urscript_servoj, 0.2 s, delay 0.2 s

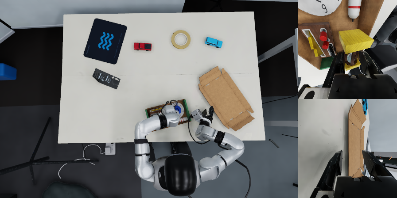R joints -43 -64 61 -29 78 58 -80, 280 -232 50, 76 -40 -52, 29 -50 82, 48. L joints -99 19 -90 8 -33 91 -70, 214 47 61, -32 20 -93, -94 -23 27, 32. Camera 224 109 1222, 11 0 -99, -4 -100 0
servoj([-0.7514, -1.1197, 1.0691, -0.5098, 1.3604, 1.0209, -1.3890]) # right
rq_move(103) # right
servoj([-1.7312, 0.3330, -1.5693, 0.1334, -0.5801, 1.5954, -1.2283]) # left
rq_move(151) # left

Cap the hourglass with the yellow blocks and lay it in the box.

rq_move(102) # right
servoj([-1.6563, 0.3107, -1.5636, 0.1651, -0.5585, 1.5801, -1.1750]) # left
rq_move(255) # left
